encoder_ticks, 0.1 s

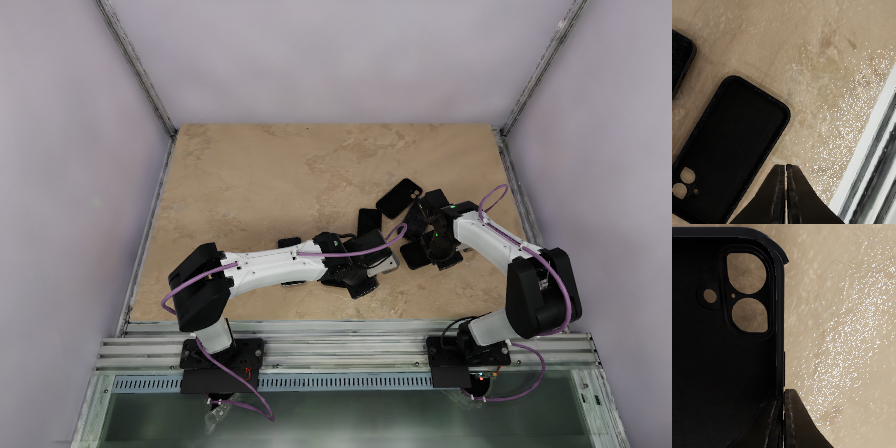R joints 18 84 51 -56 6 87, 229 -249 60, 5 -11 -99, -93 -36 -1, 1. L joints -67 97 71 -43 0 0, 154 -49 108, 15 -34 -93, -92 -40 -1, 0. Camera -172 34 970, 49 -1 -87, -1 -100 1
2255,3001,2624,1416,2121,3034,1,1282,3148,2855,1561,2043,2047,0

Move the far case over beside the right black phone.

2297,2979,2570,1423,2135,3154,0,1284,3150,2854,1557,2046,2048,0
